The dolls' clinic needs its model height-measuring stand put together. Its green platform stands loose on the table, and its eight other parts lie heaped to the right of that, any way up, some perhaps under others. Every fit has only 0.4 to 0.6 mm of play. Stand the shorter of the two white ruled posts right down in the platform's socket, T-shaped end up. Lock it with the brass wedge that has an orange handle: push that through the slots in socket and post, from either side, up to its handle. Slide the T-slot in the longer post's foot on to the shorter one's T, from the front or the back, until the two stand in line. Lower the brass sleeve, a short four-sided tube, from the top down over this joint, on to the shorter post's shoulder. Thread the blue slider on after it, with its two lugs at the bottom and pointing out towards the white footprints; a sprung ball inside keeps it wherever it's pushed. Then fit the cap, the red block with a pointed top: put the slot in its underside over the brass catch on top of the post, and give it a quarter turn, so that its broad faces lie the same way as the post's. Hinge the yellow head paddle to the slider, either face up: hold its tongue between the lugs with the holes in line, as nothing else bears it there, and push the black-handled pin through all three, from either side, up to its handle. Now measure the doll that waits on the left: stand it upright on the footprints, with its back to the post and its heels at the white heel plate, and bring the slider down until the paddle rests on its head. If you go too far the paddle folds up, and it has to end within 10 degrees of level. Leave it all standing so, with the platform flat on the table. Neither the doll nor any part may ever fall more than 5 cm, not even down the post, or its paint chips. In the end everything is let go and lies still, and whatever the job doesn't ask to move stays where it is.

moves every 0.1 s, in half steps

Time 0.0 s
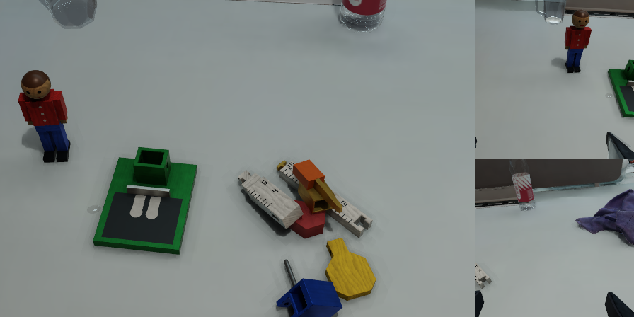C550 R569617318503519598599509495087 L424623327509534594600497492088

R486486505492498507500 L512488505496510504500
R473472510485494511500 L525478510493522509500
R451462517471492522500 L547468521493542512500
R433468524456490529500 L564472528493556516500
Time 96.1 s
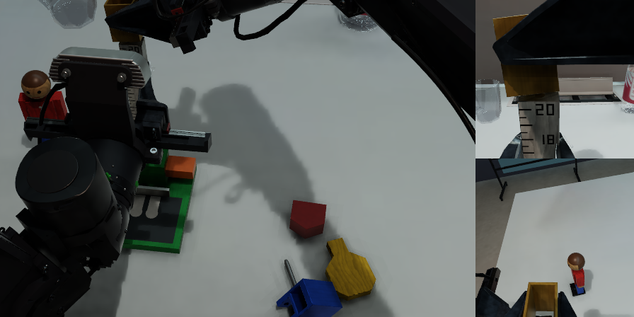C550 R468594372408538507513515598019 L474608372510494599600501490022

R500506502
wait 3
R500502502500500500490
hold
hold
R500504502
R500504502
R500504500500498500490
R498506498
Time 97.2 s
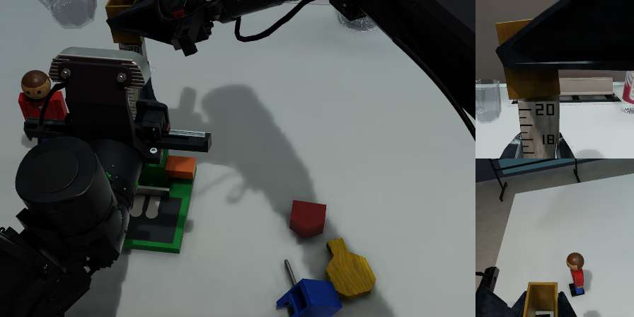C550 R468594372407537507513514598019 L474608372510494599600501490022

R498506496
R498508494
R497508492
R497506492
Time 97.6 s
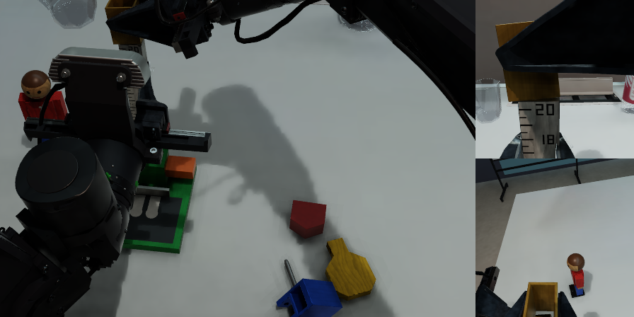C550 R468594372407536507512514598019 L474608372510494599600501490022

R497506492502500498490
R497506492506500498490
R498508494510500497490
R498508496512500495490
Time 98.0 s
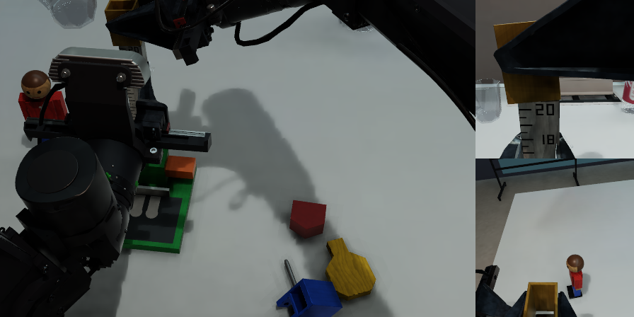C550 R468594371407536508512509599019 L474608372510494599600501490022

R498508496512500495490
R498508496512500495490
R498508496512500495490
R500508498508502495490
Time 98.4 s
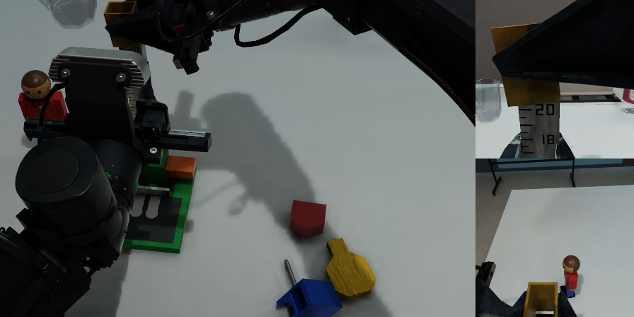C550 R468594370407536510511501599019 L474608372510494599600501490022

R500508500506502498490
R502508502
R504506502
R508506501
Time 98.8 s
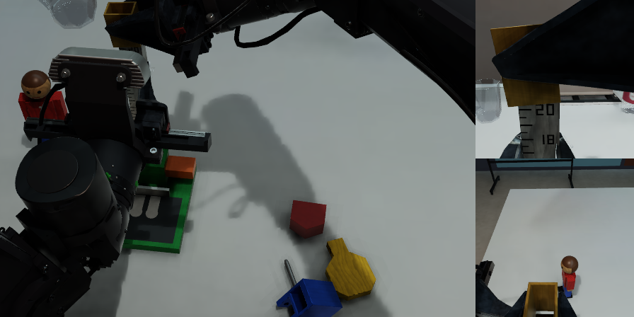C550 R468594370407536511511499599019 L474608372510494599600501490022

R510508499
R508508497
R504508496
R502504494
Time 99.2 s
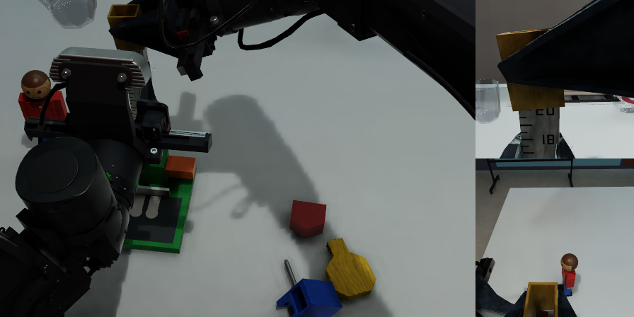C550 R469595370407536511511499599019 L475608372510494599599501490022

R502504494
R502504496498500500490
R500506498498500504490
R500506500
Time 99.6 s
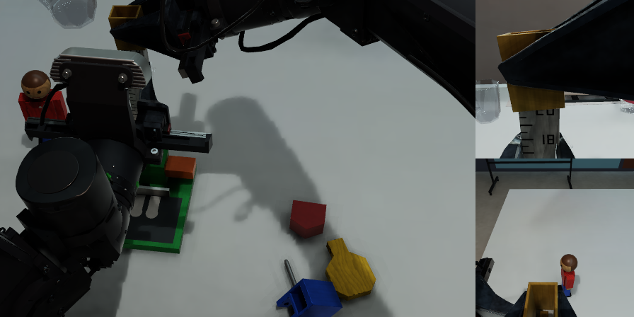C550 R469595370407534511511498599019 L475608372510494599599501490022

R502506500498500506490
R502506500498498506490
R500506502498496506490
R500506502498500504490
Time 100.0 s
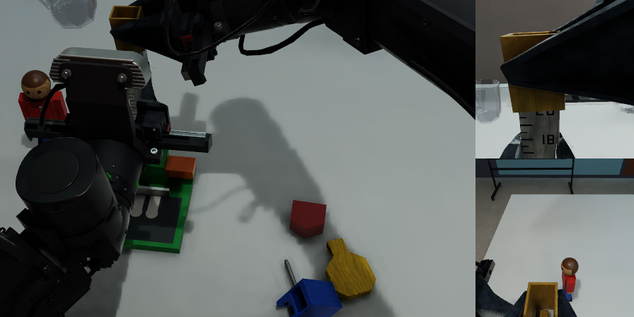C550 R469595370405531510510498599019 L474608372510494599600501490022

R498506500498502506490
R500508502498506504490
R500508504498510502490
R500512504498506502490
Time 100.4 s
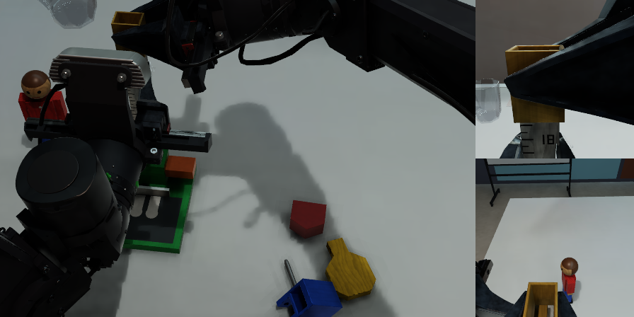C550 R469597370405528512512499599019 L474608372510494599600501490022

R500504504500500502490
R500498502
hold
R500506502
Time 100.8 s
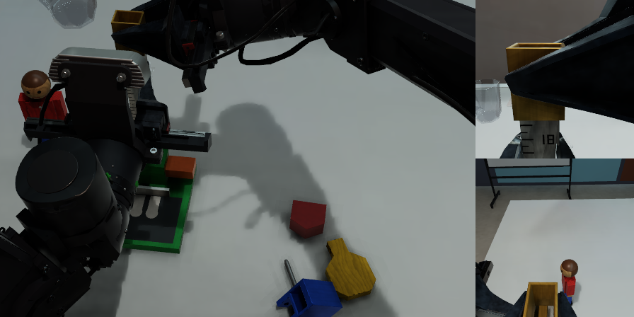C550 R469597370404527512512499599019 L474608372510494599600501490022

R500506502
R500504502
R500504502
R500504502
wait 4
L500500500500500500523
L500500500500500500523
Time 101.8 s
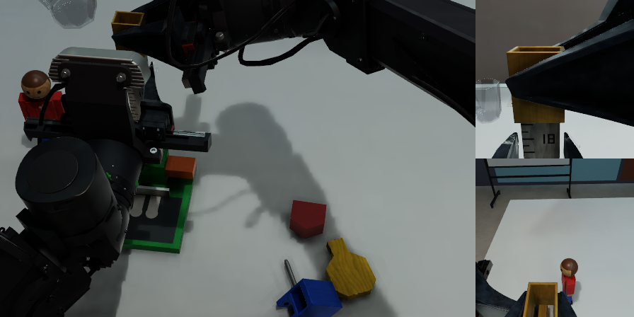C550 R469597370405527512512500599019 L474608372510494599600501490036

L500500500500500500514
hold
hold
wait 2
L497502482
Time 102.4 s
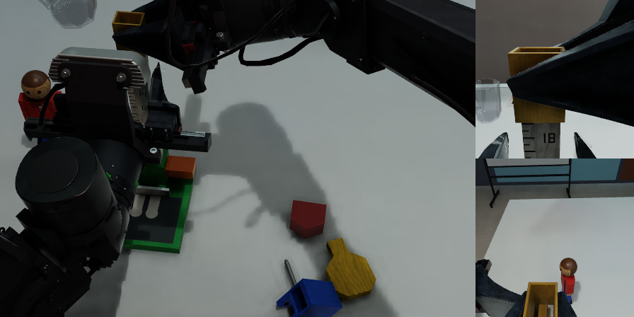C550 R469597371405527512512500599019 L474608372510495599600501490044

L496504464
L489504451500504502500
L485504449500508506500
L471518460497524518500
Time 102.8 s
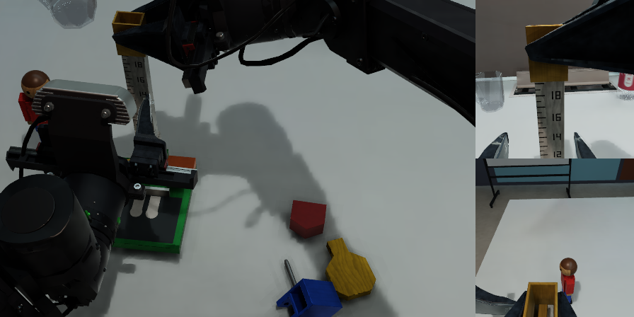C550 R469597371405527512512500599019 L472611363515497599599505485044

L464528470492542531500
L457540483486554533500
L461550487478562531500
L467558492473568522500
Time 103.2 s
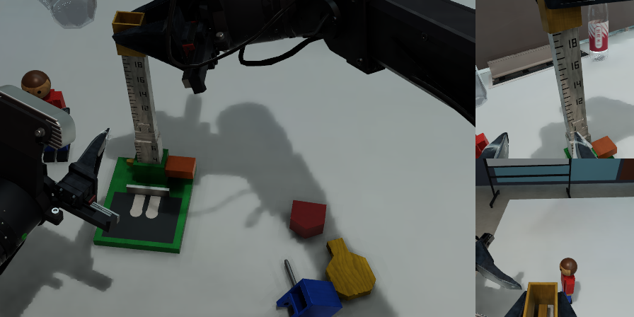C550 R469597371405527512512500599019 L462618361545512588587518453044

L470562494471570512500
L480556495472564500500
L488550497475556492500
L500538498481542489500
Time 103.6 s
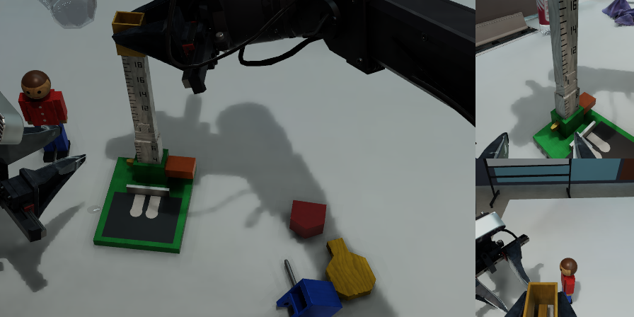C550 R469597371405527512512500599019 L456628362573524564564507424044

L506528500487532489500
L506514500494518494500
L506506496498508498500
L502502498
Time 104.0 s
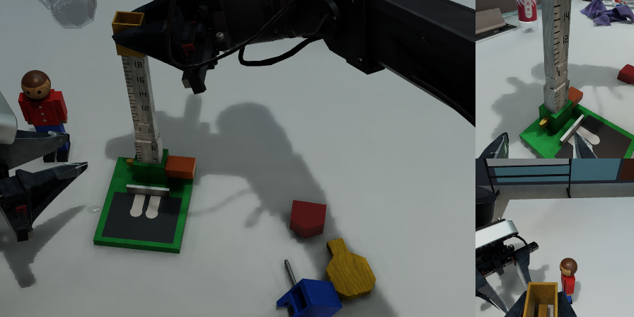C550 R469597371405527512512500599019 L457630362580523555556501417044

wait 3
R502504498
R502506498498498498490
R502508498
R504508498
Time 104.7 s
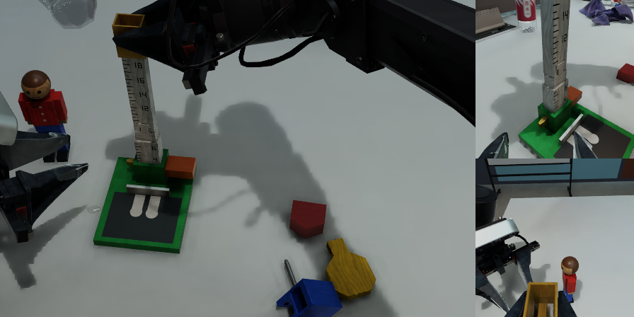C550 R469597370405528511512500599019 L457630362580523555556501417044

R502512500
R502518500
R502520500
R502522502
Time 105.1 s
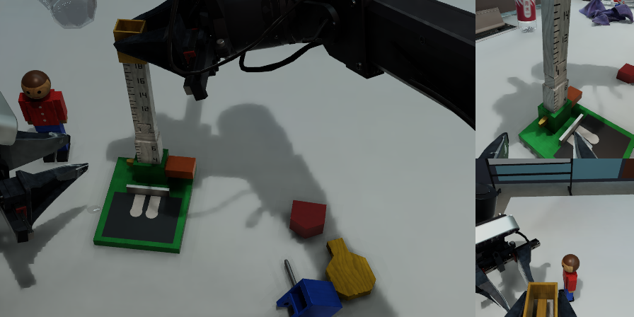C550 R470599370405528511511500599019 L457630362580523555556501417044

R502518502
R502520502
R502522500
R502522500
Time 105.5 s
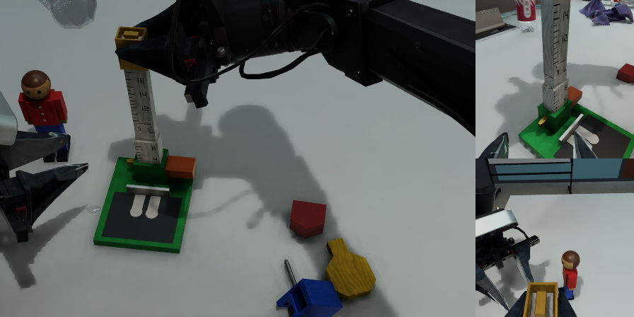C550 R470601370405528511511500599019 L457630362580523555556501417044

R502522500
R502522502
R502522502
R502522500
